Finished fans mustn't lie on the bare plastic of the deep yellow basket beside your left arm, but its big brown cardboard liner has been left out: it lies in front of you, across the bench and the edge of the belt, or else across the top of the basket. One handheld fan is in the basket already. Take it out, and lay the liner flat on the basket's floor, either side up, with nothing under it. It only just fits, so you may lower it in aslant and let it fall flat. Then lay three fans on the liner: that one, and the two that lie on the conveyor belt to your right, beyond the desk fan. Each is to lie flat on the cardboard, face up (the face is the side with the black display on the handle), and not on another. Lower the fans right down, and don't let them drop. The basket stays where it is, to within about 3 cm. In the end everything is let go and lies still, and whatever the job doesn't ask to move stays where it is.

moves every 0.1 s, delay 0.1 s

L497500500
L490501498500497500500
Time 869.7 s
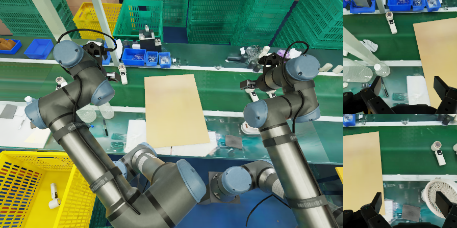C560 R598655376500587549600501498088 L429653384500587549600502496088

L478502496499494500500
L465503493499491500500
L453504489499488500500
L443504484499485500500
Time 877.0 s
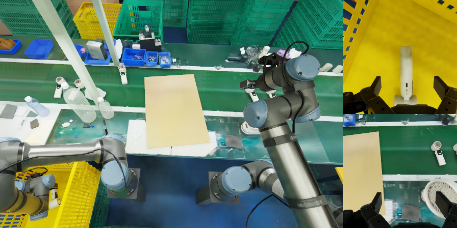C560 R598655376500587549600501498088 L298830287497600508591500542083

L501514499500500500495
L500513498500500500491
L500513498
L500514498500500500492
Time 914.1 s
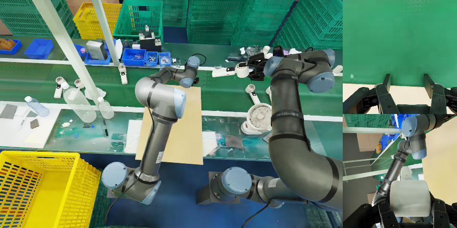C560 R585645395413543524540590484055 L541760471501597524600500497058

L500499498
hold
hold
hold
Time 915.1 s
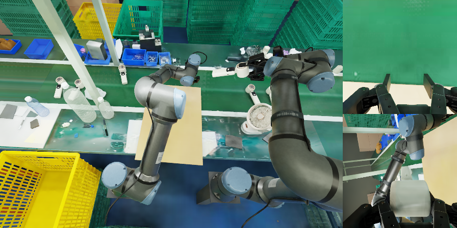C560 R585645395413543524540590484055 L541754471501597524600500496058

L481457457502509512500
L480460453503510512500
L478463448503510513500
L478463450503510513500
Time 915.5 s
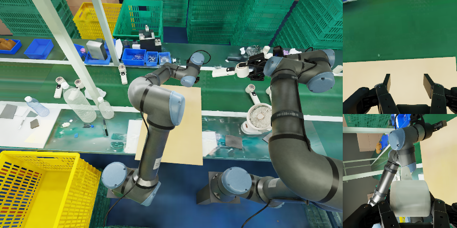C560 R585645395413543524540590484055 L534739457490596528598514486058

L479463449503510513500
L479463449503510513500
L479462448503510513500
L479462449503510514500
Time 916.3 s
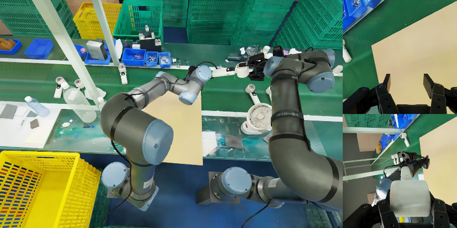C560 R585645395413543524540590484055 L517712420469585542582546466058

L479463449503510514500
L479462449502510513500
L479462449503510513500
L479463448503511513500
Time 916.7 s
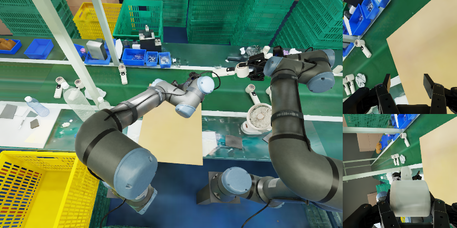C560 R585645395413543524540590484055 L508698402461578550568560458058

L478463448503510514500
L479463449503510514500
L479463450503510513500
L479464449503510513500
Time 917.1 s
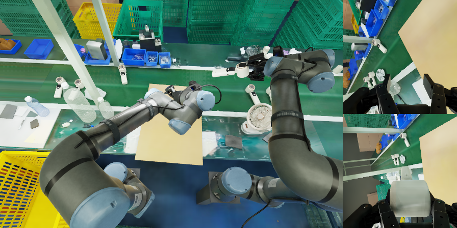C560 R585645395413543524540590484055 L500684384456568559551573454058

L478463449502510513500
L479463449503510514500
L479463449503510514500
L480463449503510513500
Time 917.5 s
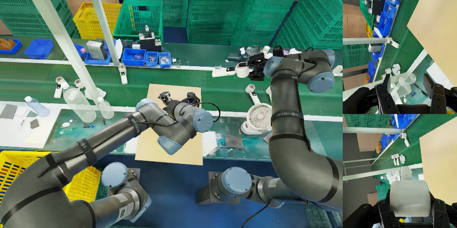C560 R585645395413543524540590484055 L491671365454558567532582452058

L479462449503510513500
L480462450503510513500
L481462452503510513500
L482464454503510512500
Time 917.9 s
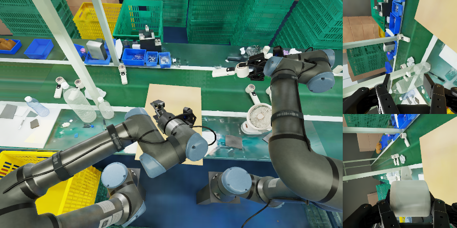C560 R585645395413543524540590484055 L483657347454547575512587453058

L485472463502508509500
L489478471502506507500
L494489486501502504500
L498494494
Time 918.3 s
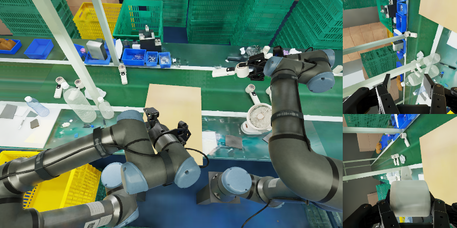C560 R585645395413543524540590484055 L477648334456540581497589455058

hold
hold
hold
hold
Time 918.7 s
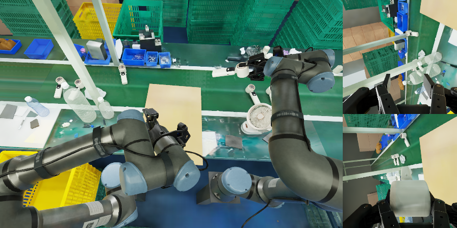C560 R585645395413543524540590484055 L477647334456539581496589455058

L504503501
L514512502
L529527504501501499500
L543544504
L552560502503501499500
L557574497503500500500
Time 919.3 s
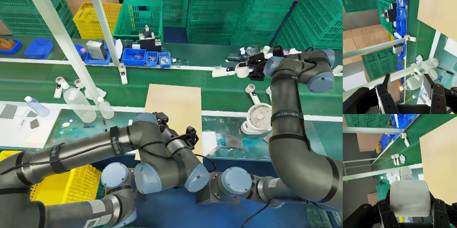C560 R585645395413543524540590484055 L488658335457538582497590456058

L555587491505501500500
L549597485505501500500
L539603480506502499500
L527606475506501499500
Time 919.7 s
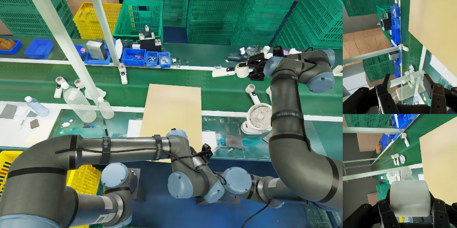C560 R585645395413543524540590484055 L507689330458534584497592462058

L514605472507502499500
L500600471507502500500
L489591473508503499500
L481579476507503499500
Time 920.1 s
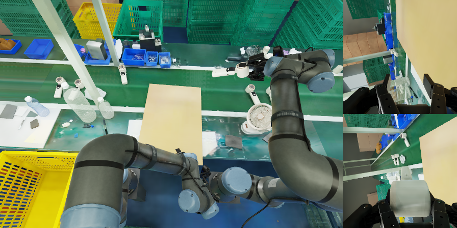C560 R585645395413543524540590484055 L512726320461527588498595470058

L476567479507503499500
L476552484505502500500
L479537489505502500500
L486522493503501500500
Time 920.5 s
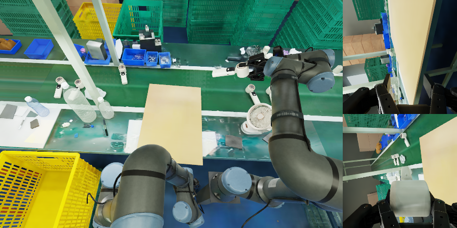C560 R585645395413543524540590484055 L504749314464520591498597478058

L493510497
L498503499
hold
hold
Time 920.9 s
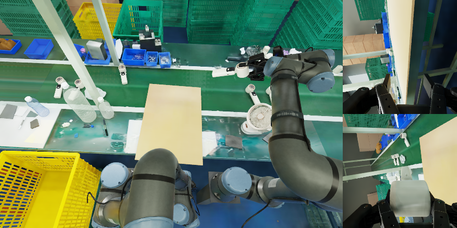C560 R585645395413543524540590484055 L501753313465518592498598480058

hold
L499501506500500500493
L500501512500500500493
L500502516500500500489
L500502516500500500495
L500502516500500500492
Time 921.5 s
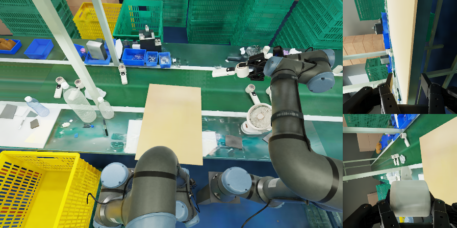C560 R585645395413543524540590484055 L501754316465518592498598480049

L501501517
L501501516500500500493
L500502516
L500501510500500500460
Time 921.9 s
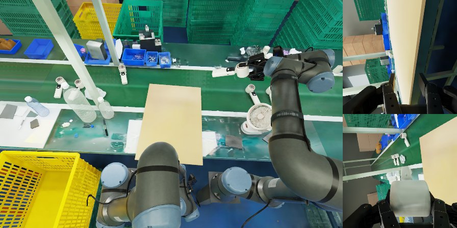C560 R585645395413543524540590484055 L502754322465518592498598480042

L500501505500500500460
L500500500500500500461
L500500500500500500476
L500500500500500500492
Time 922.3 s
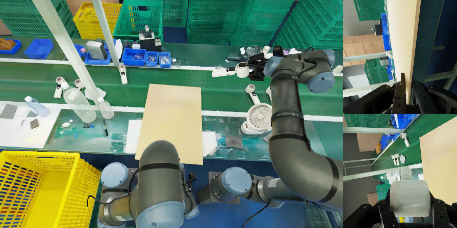C560 R585645395413543524540590484055 L502754324465518592498598480009

L500500500500500500492
L500500500500500500492
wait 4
L500486500
L500472500
L500452500
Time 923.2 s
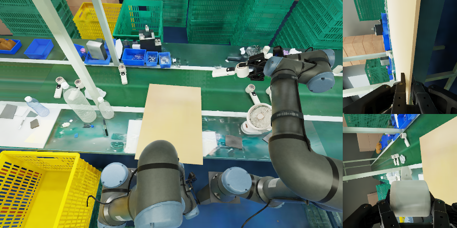C560 R585645395413543524540590484055 L502750324465518592498598480008

L500443500
L500435500
L500434499499500499494
L496433498496500498500
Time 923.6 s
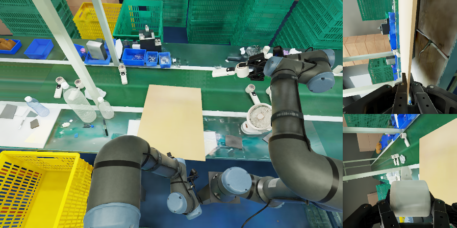C560 R585645395413543524540590484055 L501732324464518592498598480004

L492434496494500497500
L488435494492500495500
L486436493491499494496
L484436492490499494496
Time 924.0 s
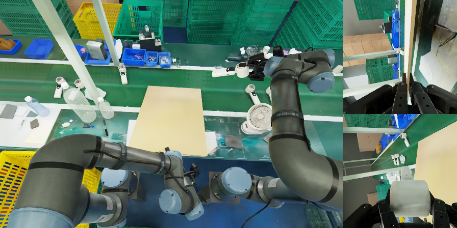C560 R585645395413543524540590484055 L498708323465527590501596472004

L484436493489499495496
L484436493489499495496
L484436493489499494496
L483436492490499494496
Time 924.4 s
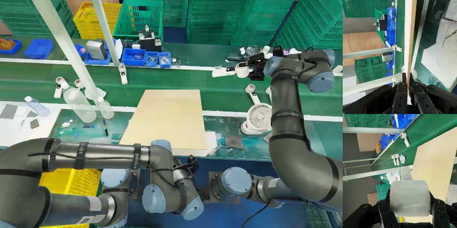C560 R585645395413543524540590484055 L492685320466541585507591459004

L483436492490499494496
L483436492489499495496
L484436492489499494496
L484436492489499494496
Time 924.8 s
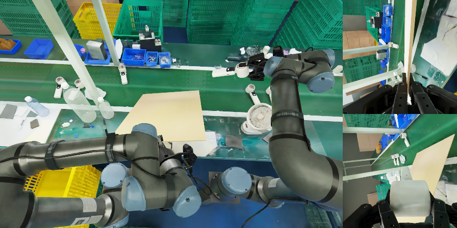C560 R585645395413543524540590484055 L486662317468554578513584447004

L483436492490499494496
L480437492489497495496
L478438492489496496496
L472441493487492497496
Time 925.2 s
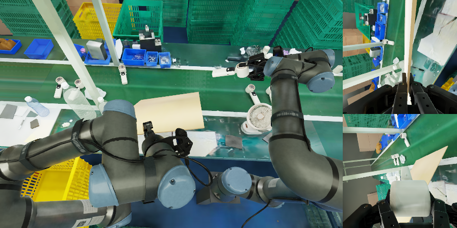C560 R585645395413543524540590484055 L479639314470567568520574436004

L468443493487489499496
L463453494486485501496
L462460495487483503496
L461470496487482505496
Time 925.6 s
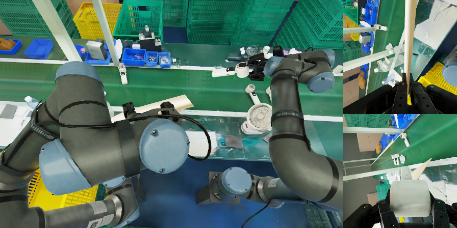C560 R585645395413543524540590484055 L467620312461577551530563428004

L462471496488482505496
L463473496488482505496
L463473496489482505496
L462473497488482505496
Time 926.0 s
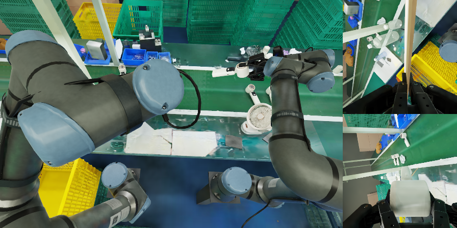C560 R585645395413543524540590484055 L454610312447580528542554427004

L462473496488482505496
L462472497488481505496
L463472496489481505496
L462472496489482505496
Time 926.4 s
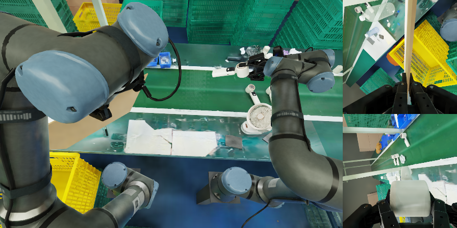C560 R585645395413543524540590484055 L440600311437578503555547431004

L462472496488482505496
L463474496488483505496
L465474497489483505496
L473480497491487504496
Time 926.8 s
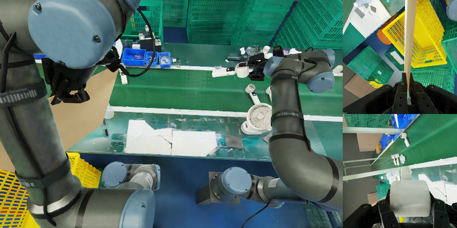C560 R585645395413543524540590484055 L426590310434572477567541438004

L479483498493489503496
L489492499497495502496
L495496499
hold
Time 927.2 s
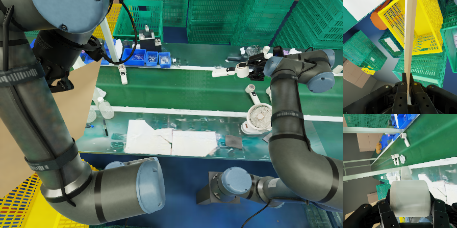C560 R585645395413543524540590484055 L420585310435567464572540444004

hold
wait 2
L497501502500498500496
L489504507499492502496
L475510514499484505496
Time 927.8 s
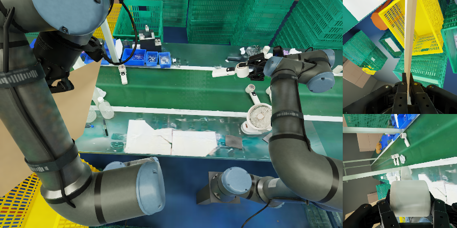C560 R585645395413543524540590484055 L419586310435567464573540445004

L461516519498477508496
L447523517497472509496
L437529510496468510496
L429535498495466511496
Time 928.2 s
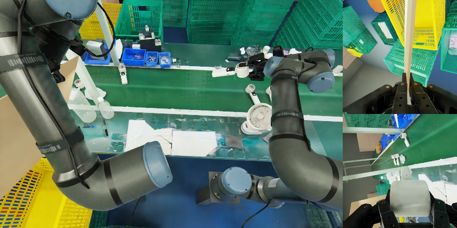C560 R585645395413543524540590484055 L405592316443560444582546466004

L427539485495466511496
L430541473494468510496
L439541465494471509496
L451537462494475507496
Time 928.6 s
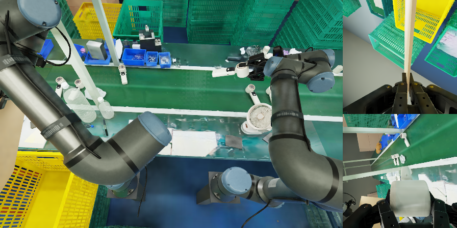C560 R585645395413543524540590484055 L379606312464550421582557498004

L464530465495481506496
L478518476497488503496
L490508489498495502496
L497502497
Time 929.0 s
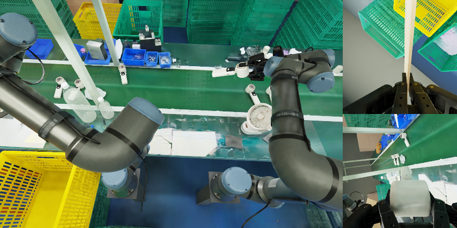C560 R585645395413543524540590484055 L367615301479543412577562512004

hold
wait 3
L495505501501498499496
L481520501502494499496
L461543499505488498496
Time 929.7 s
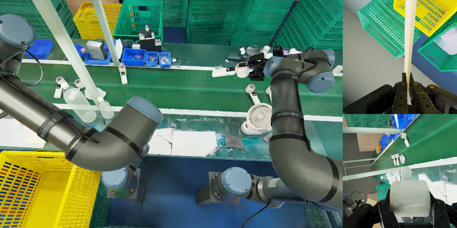C560 R585645395413543524540590484055 L365617301481543412577562514004

L443567494507483498496
L433587486508479498496
L429603475509477498496
L432613463510476499496
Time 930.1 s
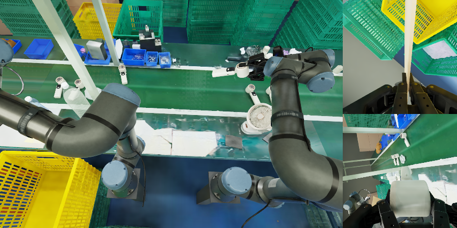C560 R585645395413543524540590484055 L345641299500551414573558535004

L440616455510476499496
L452613451510477500496
L465600453508480500496
L478579461507485500496
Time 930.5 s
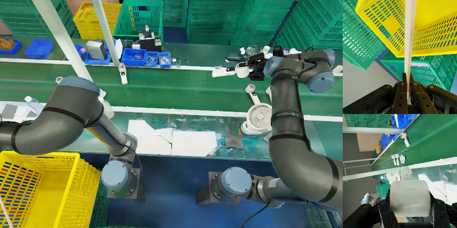C560 R585645395413543524540590484055 L324682284525561425560552561004

L488551474504490500496
L495523488502496500496
L499507497
hold
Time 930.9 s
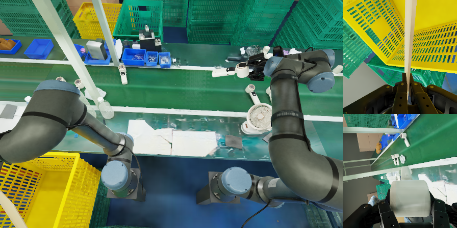C560 R585645395413543524540590484055 L319699276533564431552549570004

hold
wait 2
L500506499499497501496
L500512498498495503496
L500514498498495503496
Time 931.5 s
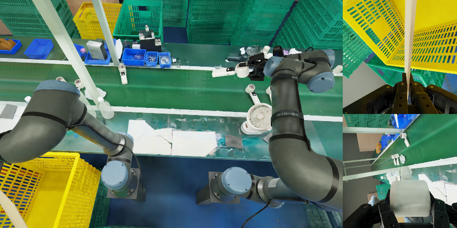C560 R585645395413543524540590484055 L319700276533564431551550570004

L500514497498495503496
L500515497498494503496
L501514496498494503496
L501514497499495504496
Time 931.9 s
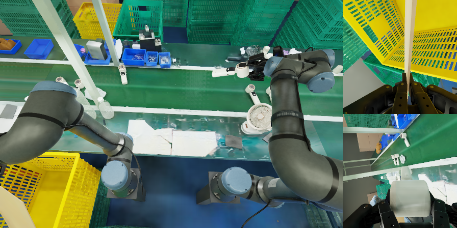C560 R585645395413543524540590484055 L319705275535564431544554572004

L501515497498495504496
L500515497498495503496
L500515496498495503496
L500515496498495503496
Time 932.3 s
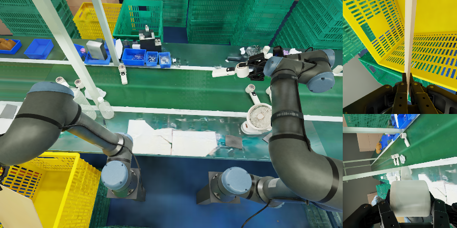C560 R585645395413543524540590484055 L319710274537564432537557574004

L500514497498495504496
L500514497498495503496
L500515496498494504496
L501515496498494503496
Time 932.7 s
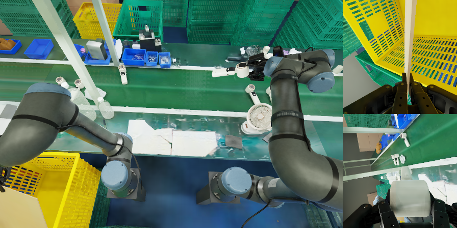C560 R585645395413543524540590484055 L319715273538564433530560574004

L501515497498495504496
L501516497498495504496
L500516496498495504496
L500515496498495503496
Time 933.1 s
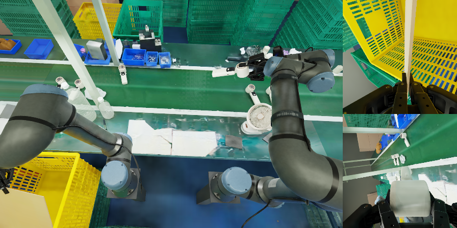C560 R585645395413543524540590484055 L319720272539564434522563574004

L500515496498495503496
L501515497498495504496
L501515496498495504496
L501516496498495504496
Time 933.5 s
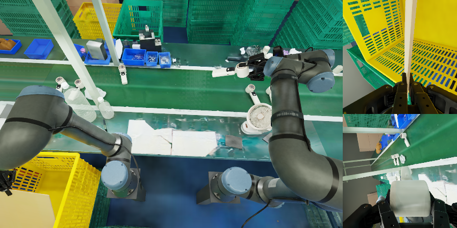C560 R585645395413543524540590484055 L319725271539565435514566574004

L500516496498495504496
L500516496498495504496
L500516496498495504496
L500515496498495504496
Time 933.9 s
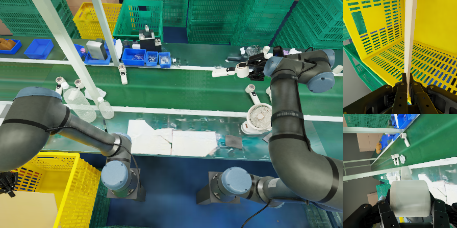C560 R585645395413543524540590484055 L319731270540565435506568573004

L501510498499497502526
L501504499500499501526
L501501499500500500526
L500501499500500500514
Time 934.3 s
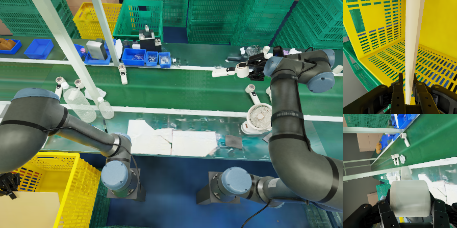C560 R585645395413543524540590484055 L319734269540565436502569572022

hold
hold
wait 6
L500491508
L500481516
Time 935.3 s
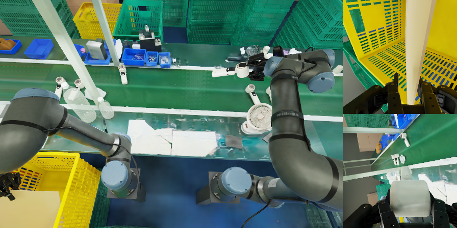C560 R585645395413543524540590484055 L319734269540565436502569572030

L501471526501498501500
L503468529501497502500
L508467532502492506500
L513467532503489509500
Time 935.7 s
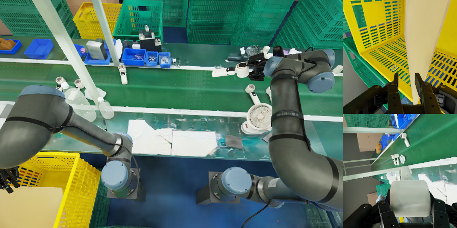C560 R585645395413543524540590484055 L320725277541566438499569573030

L517472528504485512500
L519478523505485513500
L520482520505483513500
L521483519505483513500
